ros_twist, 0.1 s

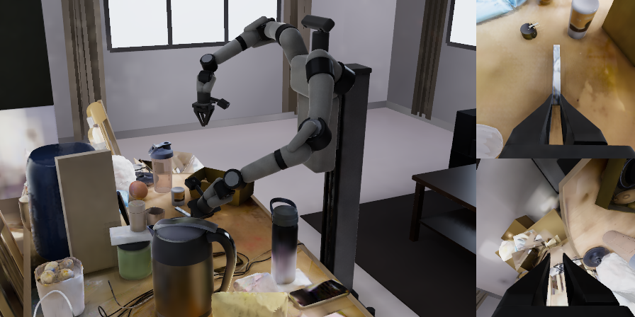R 306 -384 212, 0 1 -100, 66 75 1, 21. L 489 100 28, 23 -64 -73, -94 -35 1, 13. Camera 913 1703 845, -32 -88 -34, -94 34 0

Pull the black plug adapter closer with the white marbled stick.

right_twist: {linear: {x: 0.000, y: 0.000, z: 0.000}, angular: {x: 0.00, y: 0.00, z: 0.00}}
right_gripper: {position: 0.021}
left_twist: {linear: {x: 0.000, y: 0.009, z: -0.024}, angular: {x: 0.00, y: 0.00, z: 0.00}}
left_gripper: {position: 0.000}
